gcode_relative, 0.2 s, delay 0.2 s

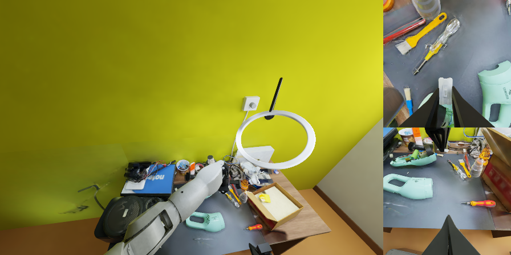R 308 -197 132, 85 14 -50, 17 -99 0, 0. L 572 -133 105, -5 -17 -98, -97 22 2, 18. Base. Camera 150 59 870, 83 1 -56, 1 -100 0

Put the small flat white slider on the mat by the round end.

T2 G91 G1 X5.3 Y-1.4 Z-0.4 A0.1 B0.1 C0.2 S12.9
